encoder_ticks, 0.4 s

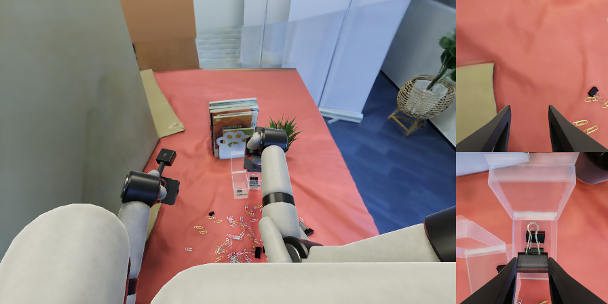R joints 9 -31 -5 -96 -25 72 5, 570 -39 104, 44 3 -90, -6 -100 -6, 28. L joints 23 21 4 -139 -16 75 -36, 459 232 124, 53 -15 -84, -26 -96 0, 35. Torso joints 709. Base. Camera 65 61 693, 70 0 -71, 0 -100 0
2150,1695,1986,959,1767,2865,2100,28,2307,2286,2095,465,1862,2905,1638,35,709,0,0,2048

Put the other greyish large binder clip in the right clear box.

2152,1691,1988,960,1766,2864,2095,18,2307,2286,2095,465,1862,2905,1638,34,709,0,0,2048
